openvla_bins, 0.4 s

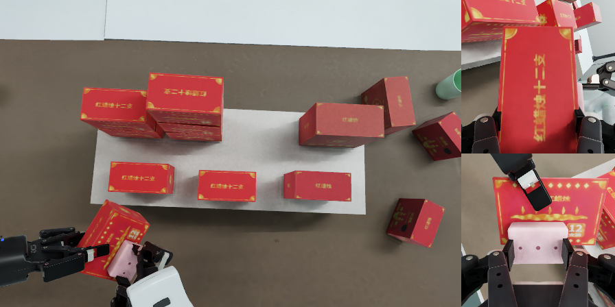R -186 201 543, -55 -20 81, 49 -86 13, 54. L -244 168 555, 82 -4 56, 56 20 -80, 58. Camera 876, 3 -14 -99

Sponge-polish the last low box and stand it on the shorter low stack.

146 98 131 128 128 128 42 129 128 128 128 128 128 51
